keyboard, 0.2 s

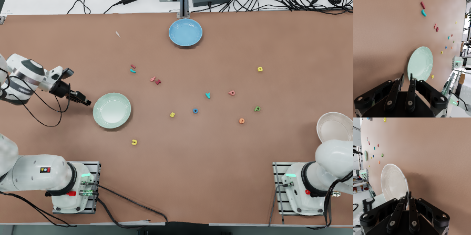R 813 968 260, -65 75 -10, 74 66 13, 6. L -483 978 416, 62 76 -20, 73 -65 -20, 23. Camera 1040, -3 95 32, 100 3 0

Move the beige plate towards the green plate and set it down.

R> a63 s1 q5 x6
